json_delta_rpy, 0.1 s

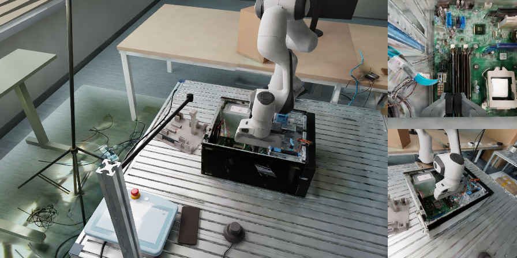R 475 283 50, 0 1 -100, 61 -79 -1, 3. Camera 1258 901 988, -44 -62 -65, -82 58 0

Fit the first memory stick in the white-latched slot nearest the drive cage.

{"arm": {"position": {"x": -0.1, "y": 0.1, "z": -0.7}, "grip": 0.00}}
